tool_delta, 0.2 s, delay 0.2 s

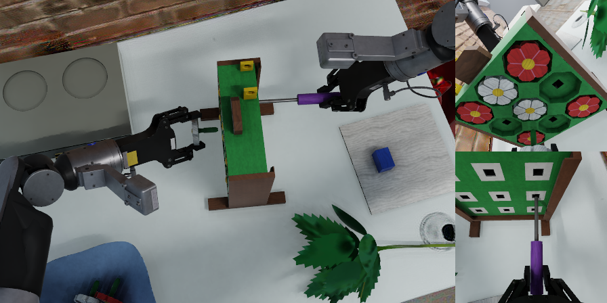R 162 863 358, -56 83 -3, -7 -1 100, 17. L -56 895 309, 84 35 41, 5 71 -70, 48. Camera 980, 0 96 29, 100 0 0

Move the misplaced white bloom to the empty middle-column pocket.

R475480501500500500483 L501536501499500499486
